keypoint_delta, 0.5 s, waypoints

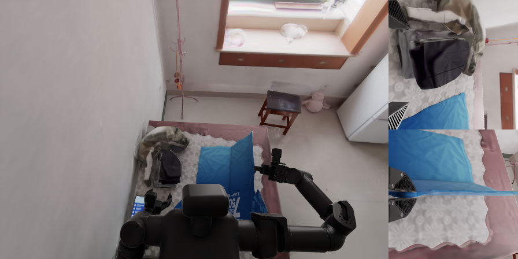R 407 1227 534, -21 87 45, 95 28 -11, 9. L -177 1261 401, 18 56 81, 98 -1 -22, 103. Camera 1466, 1 83 56, 100 -1 0

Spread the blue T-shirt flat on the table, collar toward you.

R555537496505501499488497501
